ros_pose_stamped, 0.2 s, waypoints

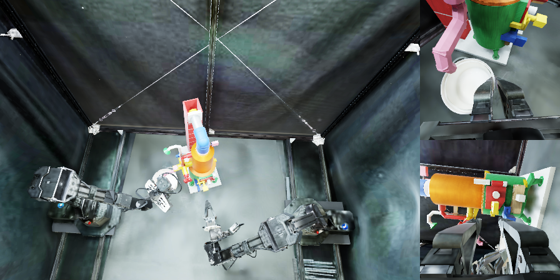R 37 -18 129, 99 17 2, 4 -9 -100, 23. L 105 142 70, 49 -57 -66, -74 -67 3, 2. Camera -207 7 1226, 44 -2 -90, 4 -100 4
right_pose: {position: {x: 0.0372, y: -0.0180, z: 0.1294}, orientation: {x: -0.555, y: 0.426, z: -0.486, w: 0.524}}
right_gripper: {position: 0.0227}
left_pose: {position: {x: 0.1052, y: 0.1424, z: 0.0701}, orientation: {x: 0.835, y: -0.365, z: 0.371, w: 0.180}}
left_gripper: {position: 0.0025}

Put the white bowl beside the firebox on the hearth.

right_pose: {position: {x: 0.0373, y: -0.0181, z: 0.1293}, orientation: {x: -0.555, y: 0.426, z: -0.486, w: 0.523}}
right_gripper: {position: 0.0236}
left_pose: {position: {x: 0.1076, y: 0.1431, z: 0.0602}, orientation: {x: 0.835, y: -0.364, z: 0.371, w: 0.179}}
left_gripper: {position: 0.0000}
